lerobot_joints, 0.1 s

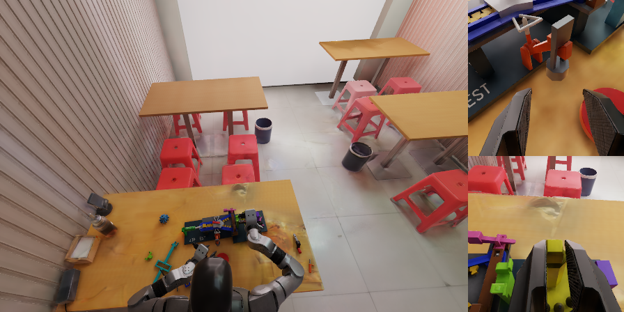R joints -41 -54 29 -23 81 29 -51, 382 -133 156, 93 6 -35, 7 -100 1, 13. L joints -17 65 -40 -42 -60 24 22, 248 54 65, 67 -55 -50, -63 -77 0, 41. Camera -74 -67 1085, 67 -2 -74, -6 -100 -3
{"right_j1.pos": -41.4, "right_j2.pos": -53.6, "right_j3.pos": 29.1, "right_j4.pos": -23.0, "right_j5.pos": 81.3, "right_j6.pos": 28.6, "right_j7.pos": -51.1, "right_grip.pos": 16, "left_j1.pos": -17.2, "left_j2.pos": 65.5, "left_j3.pos": -40.3, "left_j4.pos": -42.0, "left_j5.pos": -59.5, "left_j6.pos": 24.2, "left_j7.pos": 21.5, "left_grip.pos": 50}

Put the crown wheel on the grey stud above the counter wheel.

{"right_j1.pos": -40.8, "right_j2.pos": -53.2, "right_j3.pos": 29.2, "right_j4.pos": -23.3, "right_j5.pos": 81.2, "right_j6.pos": 28.2, "right_j7.pos": -51.7, "right_grip.pos": 0, "left_j1.pos": -17.2, "left_j2.pos": 65.5, "left_j3.pos": -40.3, "left_j4.pos": -42.0, "left_j5.pos": -59.5, "left_j6.pos": 24.2, "left_j7.pos": 21.5, "left_grip.pos": 50}
